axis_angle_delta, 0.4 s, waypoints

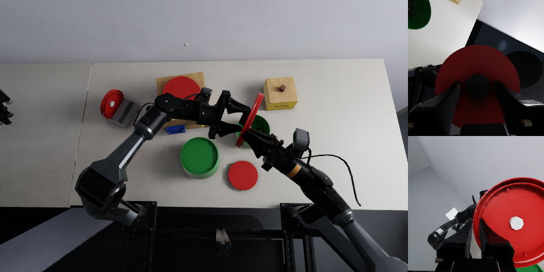R 202 -82 409, 56 79 23, 66 -27 -70, 12. L 265 -69 359, 0 -96 -29, 46 -26 85, 65. Camera -1 1 1031, 30 5 -95, 1 -100 -5

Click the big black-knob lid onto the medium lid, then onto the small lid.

right position: 0.0 0.0 0.0; rotation: 0.16 -0.67 -0.72 0.1; gripper: 0.0
left position: 0.3 0.0 -0.1; rotation: 0.34 0.00 0.94 0.8; gripper: 6.6
